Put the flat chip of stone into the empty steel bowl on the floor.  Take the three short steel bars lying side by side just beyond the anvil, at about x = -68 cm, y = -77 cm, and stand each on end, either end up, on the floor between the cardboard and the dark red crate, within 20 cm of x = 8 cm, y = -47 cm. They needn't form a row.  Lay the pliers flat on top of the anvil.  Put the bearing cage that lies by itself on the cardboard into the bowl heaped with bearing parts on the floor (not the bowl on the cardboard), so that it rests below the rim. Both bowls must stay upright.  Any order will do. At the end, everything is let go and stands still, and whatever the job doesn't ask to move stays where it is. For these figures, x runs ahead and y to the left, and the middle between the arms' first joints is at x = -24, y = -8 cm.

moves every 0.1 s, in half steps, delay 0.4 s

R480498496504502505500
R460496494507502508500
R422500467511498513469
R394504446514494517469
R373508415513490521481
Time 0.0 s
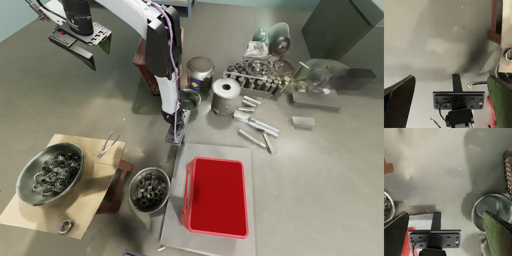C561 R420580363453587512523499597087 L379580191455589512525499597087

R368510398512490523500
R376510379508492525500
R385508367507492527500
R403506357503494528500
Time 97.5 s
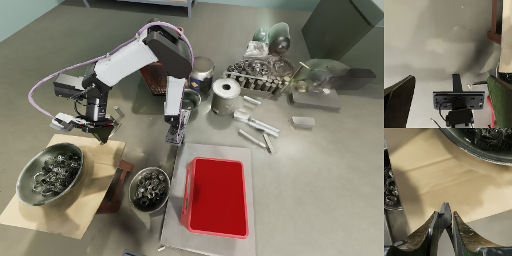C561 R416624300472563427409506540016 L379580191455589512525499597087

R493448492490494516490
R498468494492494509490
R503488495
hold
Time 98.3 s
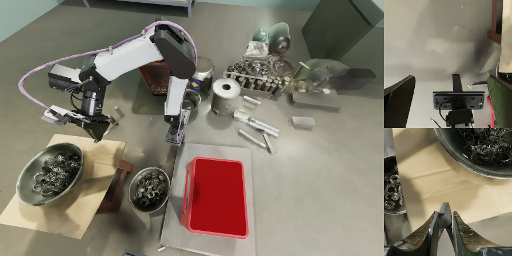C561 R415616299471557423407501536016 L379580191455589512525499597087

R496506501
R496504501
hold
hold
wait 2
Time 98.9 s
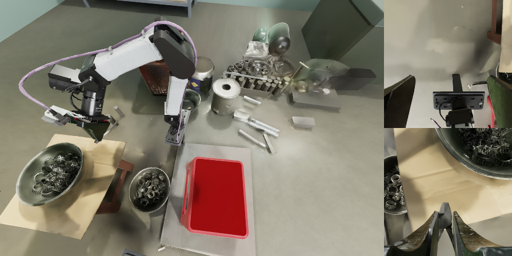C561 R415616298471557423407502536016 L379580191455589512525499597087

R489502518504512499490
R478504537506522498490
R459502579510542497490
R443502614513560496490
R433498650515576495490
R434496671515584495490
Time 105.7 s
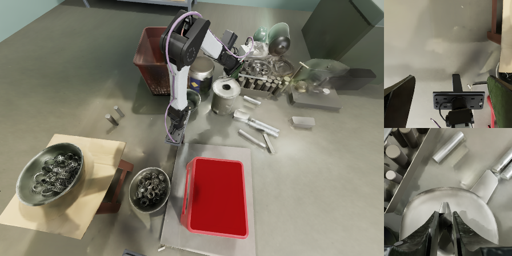C561 R571635406580557519523500403016 L379580191455589512525499597087

R508542504501500497490
R507528502501500497490
R504522501500500500490
R504516499
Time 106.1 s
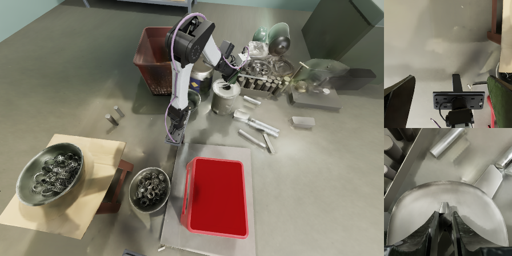C561 R571646405579558519523499403016 L379580191455589512525499597087

R503516497
R501514497498500501527
R501514497499500503527
R501516496497500503522
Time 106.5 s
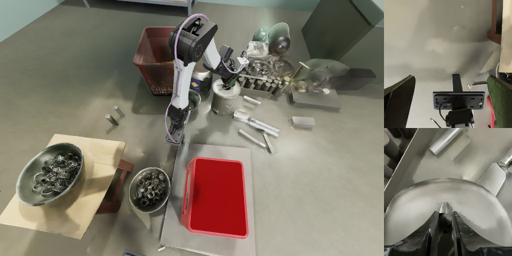C561 R571650405580557519523500403016 L379580191455589512525499597087

R498518492495500504500
R492514488492500507500
R488508483489500510500
R487490481490502514500
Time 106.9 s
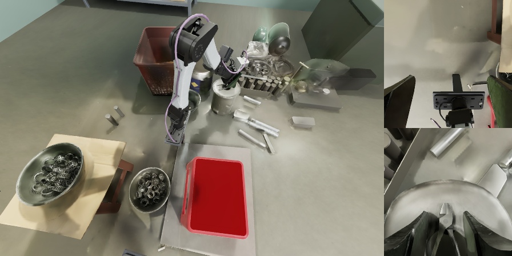C561 R571650406580557519523500403041 L379580191455589512525499597087

R487470481489504518500
R512448492499510521509
R539428508511518522509
R583436530528528522506
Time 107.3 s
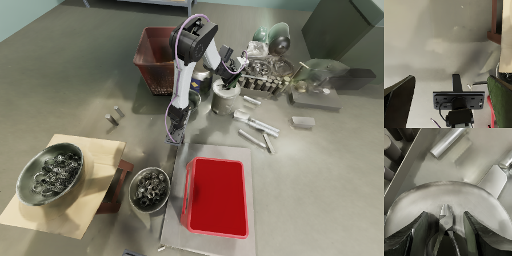C561 R571650406580556519523500403042 L379580191455589512525499597087

R610464540537536528500
R618532533538542540500
R612582522539546548500
R597614512540548552500
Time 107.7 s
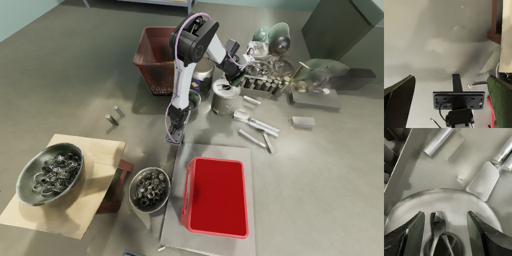C561 R577643405577562513515502401050 L379580191455589512525499597087

R588622511544550551500
R566634510541546548500
R549644509536544545500
R527642512525532538500
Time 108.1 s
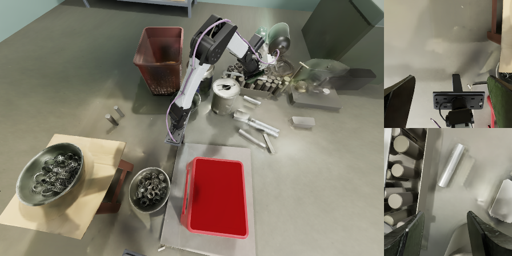C561 R601647409572569508489522403050 L379580191455589512525499597087

R514630518518522530500
R503590522511510520500
R501552523506502513500
R500514519506500506500
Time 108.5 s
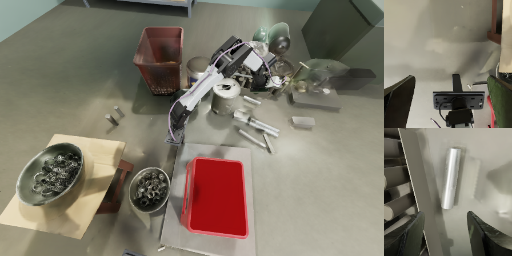C561 R617671408558581504460533415050 L379580191455589512525499597087

R499494517506498504500
R494490515504498505500
R496490514504498505500
R496490514504498505500
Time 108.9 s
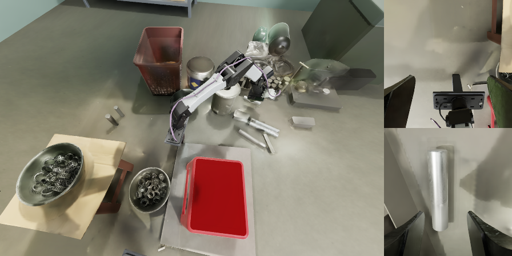C561 R619688409552586503451532419050 L379580191455589512525499597087

R494492513504498505500
R490498509502498506500
R487506504500498506500
R491504505
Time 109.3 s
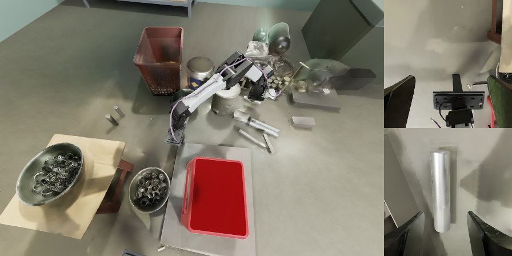C561 R619688409552585503451532419050 L379580191455589512525499597087

R496504501
R498504501
hold
hold
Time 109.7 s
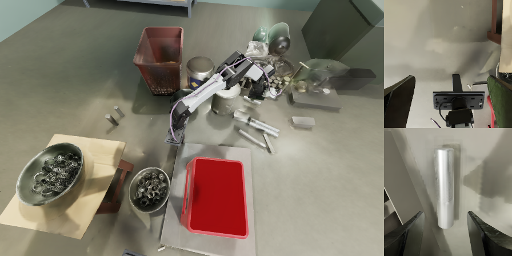C561 R619687410551586504451533419050 L379580191455589512525499597087

hold
hold
hold
R503502501
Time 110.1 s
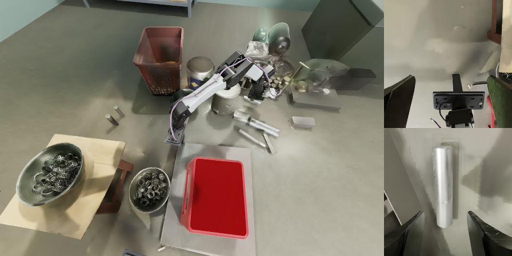C561 R619687410550587504451532419050 L379580191455589512525499597087

R503506503
R504516507
R506524511500498500500
R506532513
R505538515
R501540516
R499540517
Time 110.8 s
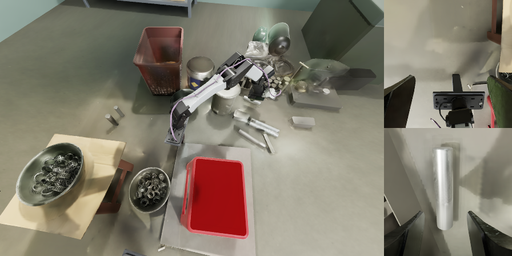C561 R619689411550587505451533419050 L379580191455589512525499597087

R497536518
R497532518
R497528518
R497528516
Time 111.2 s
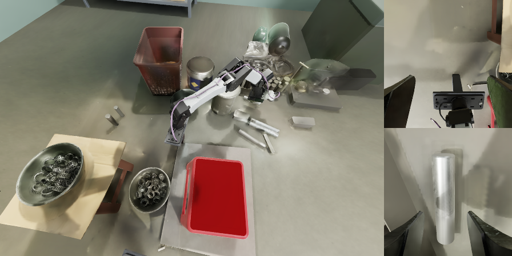C561 R621695412550586505451533419050 L379580191455589512525499597087

R496524512
R493524511
R490522508
R487524504
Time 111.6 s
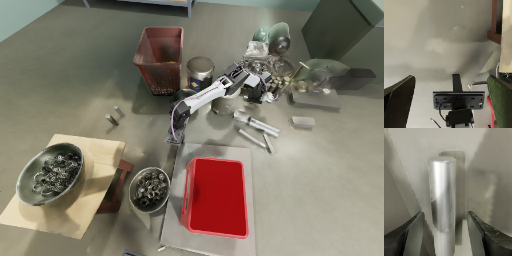C561 R622700413550586505451533419050 L379580191455589512525499597087

R484524501
R482524502
R482524502
R481524500
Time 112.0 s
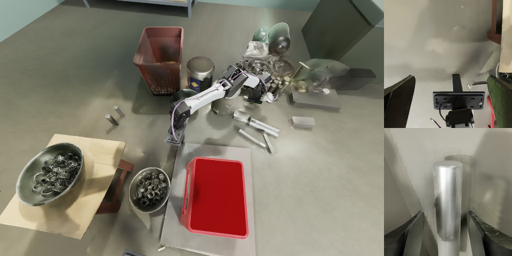C561 R624701415551586506451535420050 L379580191455589512525499597087

R482524502497498503462
R481524500497498503462
R485520501497498503477
R488514502499498503484
R489514504499498503484
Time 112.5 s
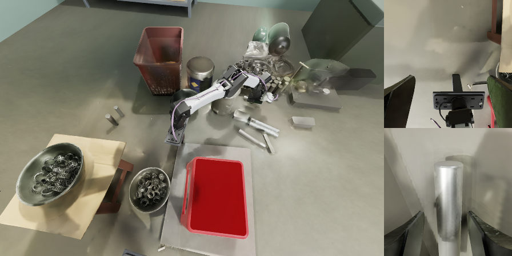C561 R624702415551586506452535420043 L379580191455589512525499597087

R489512504499498503484
R490506503
R490502501500498500490
R487486498
R483472493
R480444485499498503490
R474418479496496508490
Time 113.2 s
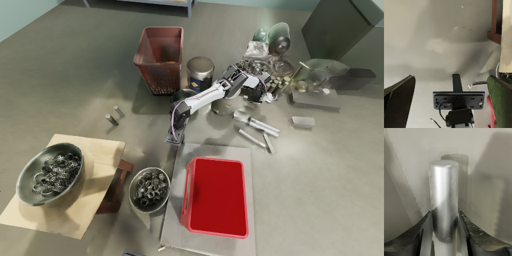C561 R623702415551586505451534419029 L379580191455589512525499597087

R479394480496496508490
R495368485
R515358495
R533350506506498487490
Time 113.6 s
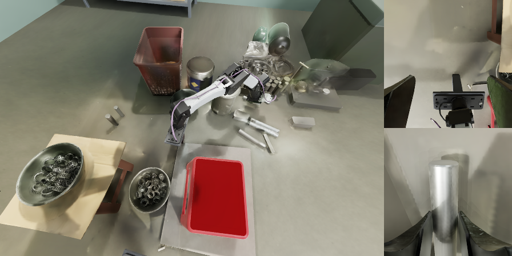C561 R621702413552586506451535420029 L379580191455589512525499597087

R554350518510498480490
R562350522513498477490
R568352526515498474490
R570350528517500474490
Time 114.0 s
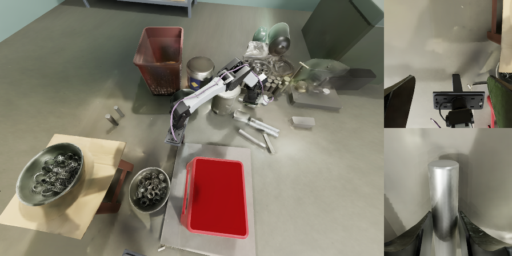C561 R611702408541591500448523418029 L379580191455589512525499597087

R570350528517500474490
R570352528517500474490
R571354529517498474490
R567366531517498474490
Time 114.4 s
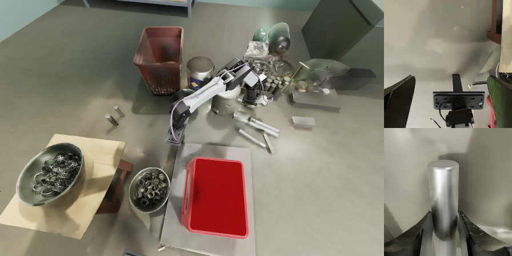C561 R610702407539592499448521417029 L379580191455589512525499597087

R559386525513500477490
R546414519511500482490
R535442512508502487490
R525468506505502490490
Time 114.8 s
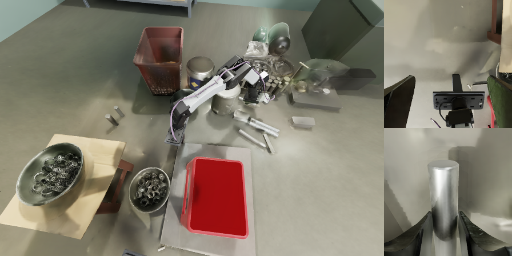C561 R612696408541591500449523417029 L379580191455589512525499597087

R519482506504502492490
R513488508503500495490
R513488508503500495490
R511490509
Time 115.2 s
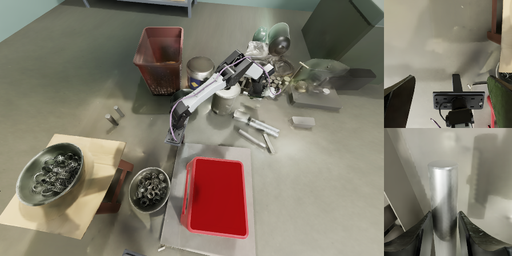C561 R616686410547588504451530418029 L379580191455589512525499597087

R506496504
hold
R499504503
R500504500
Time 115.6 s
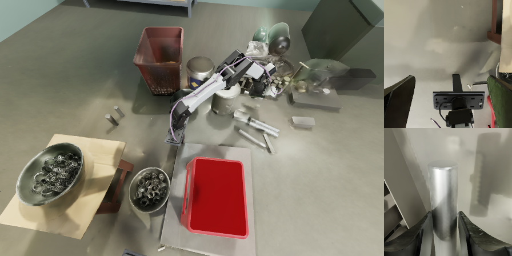C561 R618684411548587505451531418029 L379580191455589512525499597087

R498504501
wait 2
R498504501
R498504501
R498504501
R497504499
R495492504499498498490
R494480508
R483450520498494494490
R472418530498488492490
R449376550497482490490
R435348565496478487490
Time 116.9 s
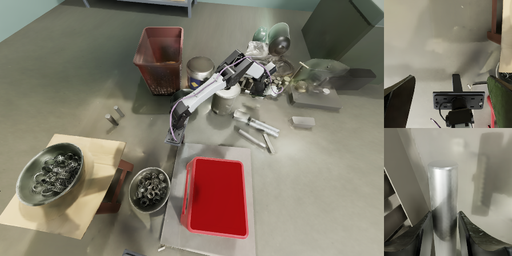C561 R619683411549587505452532419029 L379580191455589512525499597087

R408344566492474490490
R386358556488472496490
R359390533482470502490
R342422514475470508490
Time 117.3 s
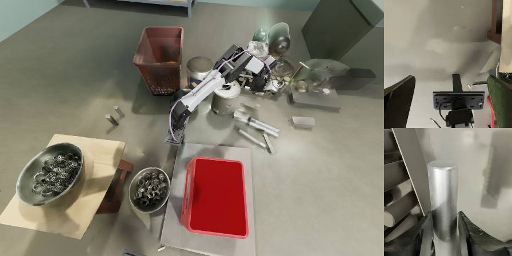C561 R616673416552585509457535417029 L379580191455589512525499597087

R327450492469470514490
R319466480466470518490
R312480465464470518490
R310490453462468519490
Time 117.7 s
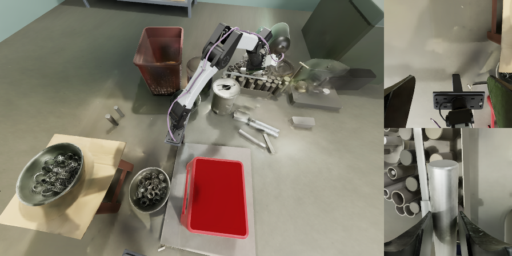C561 R600645430556580520475539412029 L379580191455589512525499597087

R309504436458468520490
R313516423457470523490
R315532403453470524490
R318544389449470525490
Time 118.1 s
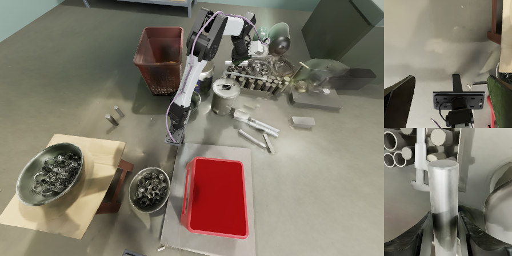C561 R573634432548585522490530405029 L379580191455589512525499597087

R322554375445472526490
R328560367442472528490
R332568355440474530490
R336572346439476531490
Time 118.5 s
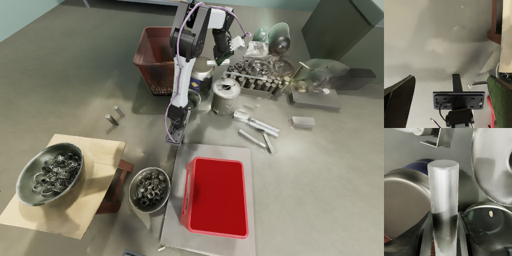C561 R544631427538590520506519402029 L379580191455589512525499597087

R336574339441480532490
R335574337441484532490
R331576339444484533490
R331576339445484533490
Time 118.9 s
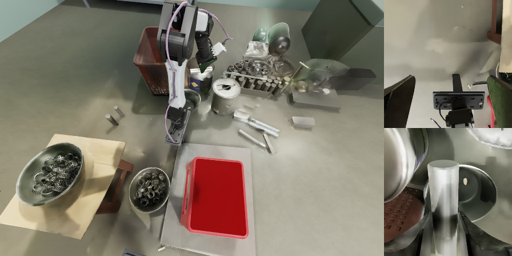C561 R519636415528595511522504403029 L379580191455589512525499597087

R336580341450476533490
R340582346456466533490
R353584354464446531490
R365584359471426528490
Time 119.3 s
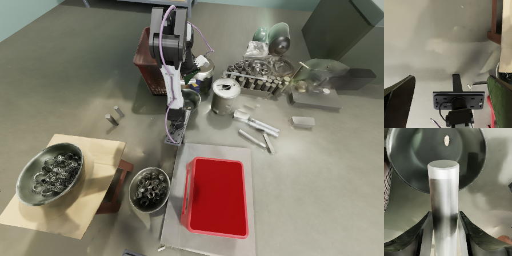C561 R495645401517598501537495407029 L379580191455589512525499597087

R388582370478404524490
R410582380485386520490
R434580402493376511490
R452582417499370504490
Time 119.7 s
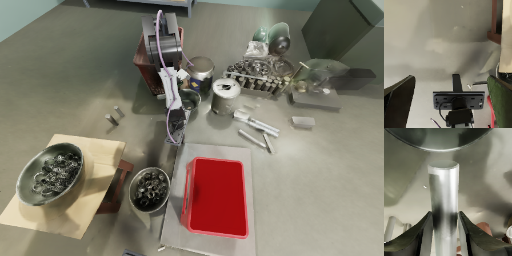C561 R469657387505600498562495421029 L379580191455589512525499597087

R461578439506370500490
R463576457516370497490
R458574474526374496490
R452572488534376495490
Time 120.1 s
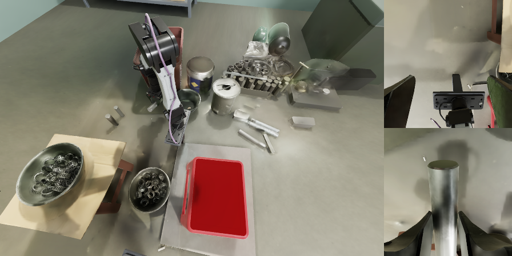C561 R449666379493599509595509469029 L379580191455589512525499597087

R452576495538388494490
R454582500539400491490
R471596495530424490490
R488608489522444489490
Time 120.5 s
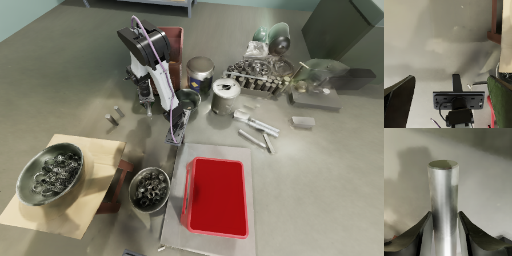C561 R435671380478595520593514535029 L379580191455589512525499597087

R513616481508468485490
R529618474499482484490
R539608470494492483490
R539600470492494484490
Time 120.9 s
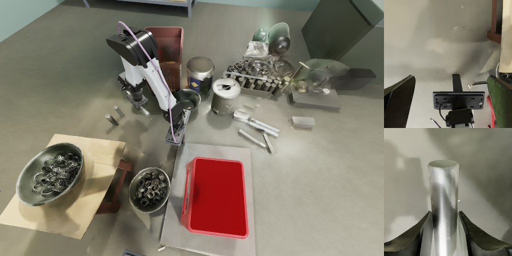C561 R422679382463589526566505575029 L379580191455589512525499597087

R536584474493496485490
R534576474495496485490
R539566470492496484490
R544564467492496482490
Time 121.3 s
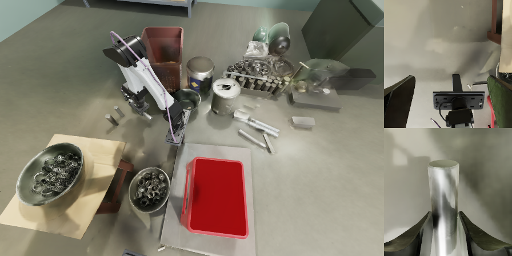C561 R422693381463590525559502580029 L379580191455589512525499597087

R551558462491496480490
R555556461489496480490
R555550461489496478490
R553548462489496480490
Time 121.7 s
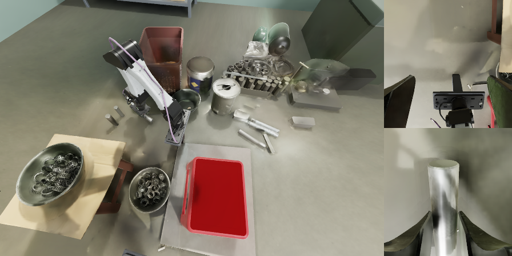C561 R421699382463589525559502581029 L379580191455589512525499597087

R553546462489496480516
R553546462489496480516
R558548458488496477513
R577554445484496470500
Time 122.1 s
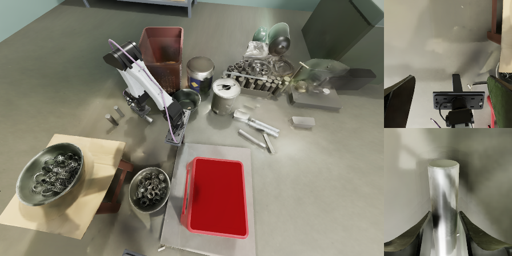C561 R421700381463589525559502581029 L379580191455589512525499597087

R597554430474498460500
R611552421469498449500
R627544412454498431500
R630530409445498417500
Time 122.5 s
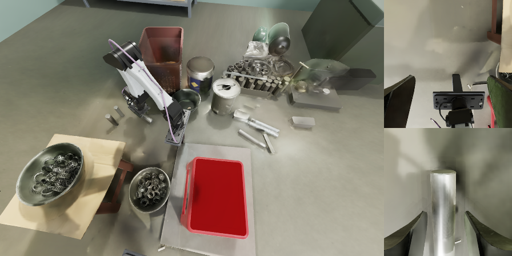C561 R418699383460587528559502581043 L379580191455589512525499597087

R618512417437498405500
R616500418430498395500
R608502425427498393500
R615512420426498390500
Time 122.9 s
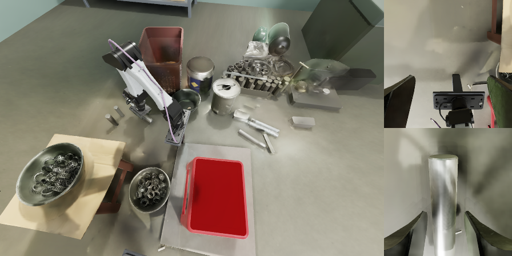C561 R421701381466591523559502581043 L379580191455589512525499597087

R615528420431498398500
R603530428439498411500
R594532433454498431500
R589534437465496446500
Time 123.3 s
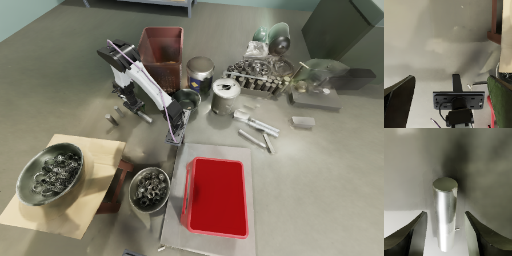C561 R414698386486599508559501581043 L379580191455589512525499597087

R598528432470496453500
R600526432471496457500
R601526429473498456500
R599526430473498456500
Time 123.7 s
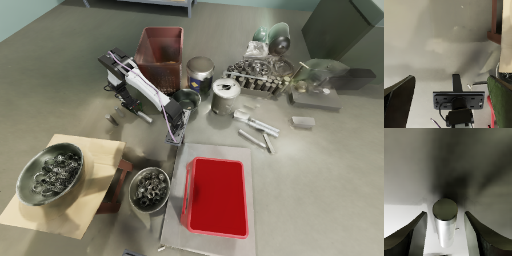C561 R410702389508599493559501581043 L379580191455589512525499597087

R600526432473498456500
R600526432474498458500
R595522435474498460500
R577508445479498467500
